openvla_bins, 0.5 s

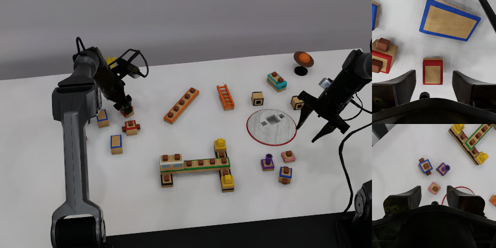R 315 18 1207, -39 69 61, -74 -63 24, 44. L -190 -60 1424, 28 50 82, -58 -59 56, 53. Camera 1047, 0 -68 -73

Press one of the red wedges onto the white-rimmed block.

128 128 128 128 128 128 113 130 136 137 128 128 128 138
